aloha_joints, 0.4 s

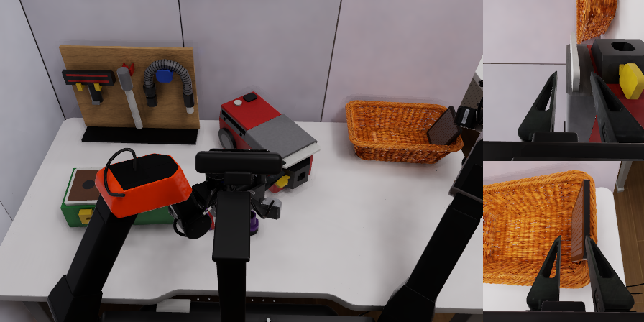R joints -36 125 -118 37 36 -15, 472 -560 157, 82 9 -57, -5 -97 -23, 24. L joints -52 124 -48 -77 0 91, 321 -88 126, 58 -81 1, 1 0 -100, 32. Camera -385 -19 859, 70 2 -71, 3 -100 0
[-0.910, 2.158, -0.835, -1.342, 0.002, 1.594, 0.35, -0.634, 2.189, -2.057, 0.654, 0.621, -0.255, 0.25]

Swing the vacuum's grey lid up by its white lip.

[-0.912, 2.128, -0.997, -1.157, 0.002, 1.405, 0.12, -0.644, 2.151, -2.043, 0.652, 0.618, -0.252, 0.27]
